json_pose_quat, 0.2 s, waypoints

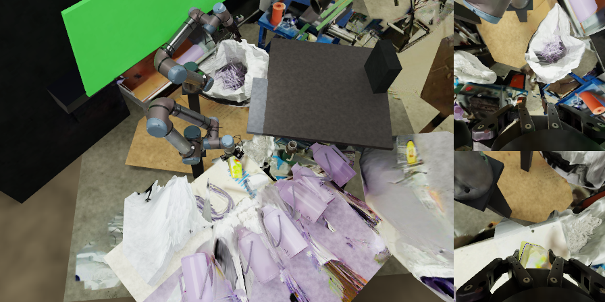R 255 -414 350, 10 8 -99, 93 36 12, 70. L 370 332 724, 48 1 -88, 1 100 2, 40. Camera 122 -1442 2481, 4 45 -89, 100 -8 1
{"right": {"position": [0.255, -0.414, 0.350], "rotation": [0.021, 0.564, 0.823, 0.061], "gripper": 0.070}, "left": {"position": [0.370, 0.332, 0.724], "rotation": [0.249, 0.008, 0.968, 0.007], "gripper": 0.040}}

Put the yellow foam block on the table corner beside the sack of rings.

{"right": {"position": [0.275, -0.368, 0.309], "rotation": [0.002, 0.351, 0.937, 0.007], "gripper": 0.053}, "left": {"gripper": 0.039}}
